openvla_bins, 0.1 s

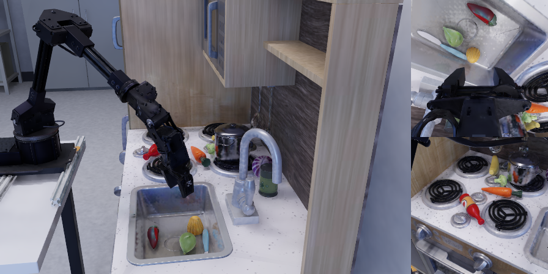R -55 97 809, 23 83 51, -59 -30 75, 48. Camera 457, 0 -92 -39

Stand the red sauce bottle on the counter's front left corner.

125 124 138 131 125 125 255
